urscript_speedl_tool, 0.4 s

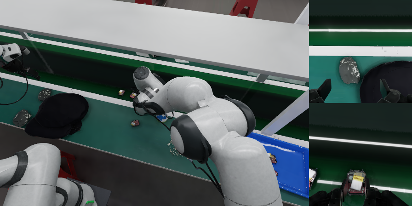R -37 843 649, 6 94 35, 99 0 -16, 35. L -680 677 661, 8 96 28, 97 0 -26, 89. Camera 869, 0 81 58, 100 0 0

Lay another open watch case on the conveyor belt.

speedl(in_tool([0.000, 0.001, -0.001, 0.00, 0.00, 0.00]), a=5) # right
rq_move(255) # right
speedl(in_tool([0.000, 0.000, 0.000, 0.00, 0.00, 0.00]), a=5) # left
rq_move(0) # left
